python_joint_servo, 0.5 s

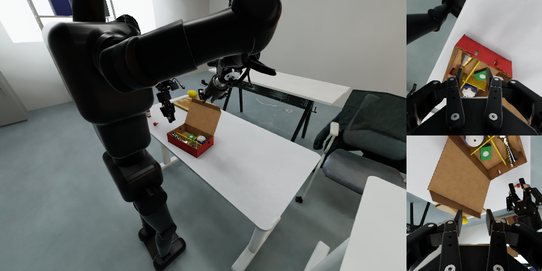R joints 101 -42 -27 96 -81 15 18, 381 -65 289, 24 65 -73, -89 44 10, 39. L joints -93 29 51 -92 72 -8 -14, 295 147 122, 0 -41 -91, 80 55 -25, 43. Camera -128 -590 602, 55 60 -58, 74 -67 1
right.servo_j([1.764, -0.724, -0.471, 1.680, -1.405, 0.262, 0.313])
right.gripper.move(0.039)
left.servo_j([-1.627, 0.500, 0.894, -1.609, 1.260, -0.141, -0.252])
left.gripper.move(0.043)

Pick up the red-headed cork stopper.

right.gripper.move(0.040)
left.servo_j([-1.724, 0.609, 0.955, -1.665, 1.144, -0.282, -0.198])
left.gripper.move(0.044)
